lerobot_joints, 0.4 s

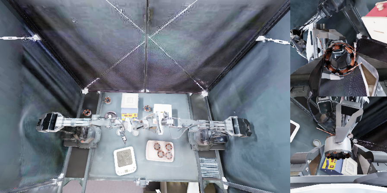R joints -7 -18 31 0 8 136, 39 -5 309, 9 92 -38, 73 20 65, 64. L joints 4 -17 32 2 6 123, 37 5 310, 7 -93 -37, 56 34 -75, 58. Camera -178 5 1151, 44 0 -90, 2 -100 1
{"right_j1.pos": -6.7, "right_j2.pos": -17.7, "right_j3.pos": 30.8, "right_j4.pos": 0.2, "right_j5.pos": 8.1, "right_j6.pos": 135.7, "right_grip.pos": 99, "left_j1.pos": 4.4, "left_j2.pos": -17.1, "left_j3.pos": 32.1, "left_j4.pos": 2.1, "left_j5.pos": 6.1, "left_j6.pos": 123.3, "left_grip.pos": 88}

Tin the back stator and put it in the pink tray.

{"right_j1.pos": -6.6, "right_j2.pos": -23.4, "right_j3.pos": 33.5, "right_j4.pos": 0.1, "right_j5.pos": 11.2, "right_j6.pos": 135.7, "right_grip.pos": 100, "left_j1.pos": 4.2, "left_j2.pos": -19.6, "left_j3.pos": 34.9, "left_j4.pos": 5.5, "left_j5.pos": 6.5, "left_j6.pos": 117.7, "left_grip.pos": 67}
